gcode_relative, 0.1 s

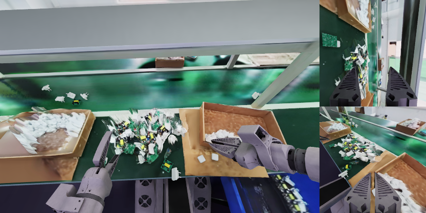R 398 -145 132, 43 47 -77, 73 -69 -1, 12. L 365 263 182, 93 0 -38, 38 1 93, 119. Camera 212 67 646, 60 3 -80, 2 -100 -2

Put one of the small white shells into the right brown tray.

T1 G91 G1 X-9.5 Y0.6 Z-2.6 A0.0 B-0.3 C-1.8 S53.2
